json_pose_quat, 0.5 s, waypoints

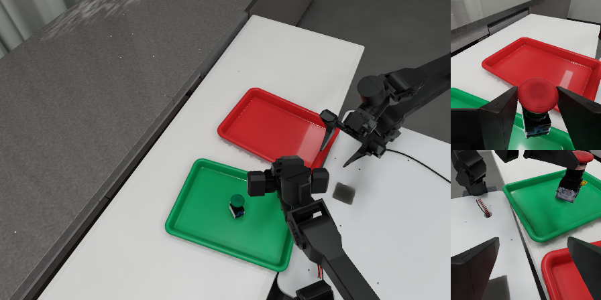R 102 -64 145, 22 82 -53, 96 -26 0, 69. L 210 51 171, 48 -77 -41, -85 -53 0, 34. Camera 122 497 874, 28 -49 -83, -87 -49 0
{"right": {"position": [0.102, -0.064, 0.145], "rotation": [0.295, -0.696, -0.531, -0.384], "gripper": 0.069}, "left": {"position": [0.210, 0.051, 0.171], "rotation": [0.264, 0.736, -0.406, 0.473], "gripper": 0.034}}

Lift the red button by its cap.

{"right": {"position": [0.103, -0.064, 0.145], "rotation": [0.295, -0.696, -0.530, -0.383], "gripper": 0.070}, "left": {"position": [0.125, 0.002, 0.170], "rotation": [0.341, 0.657, -0.524, 0.422], "gripper": 0.000}}
